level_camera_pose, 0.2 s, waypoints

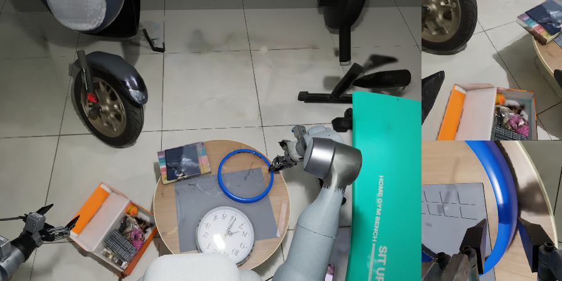R 269 1168 436, -37 93 -5, 92 37 12, 32. L -477 947 213, 30 58 76, 93 -1 -36, 101. Camera 1213, 0 90 44, 100 0 0
R567792359463593495592537512032 L381737303530558576593499464101

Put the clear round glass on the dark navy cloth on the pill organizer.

R567781360463593495592537512033
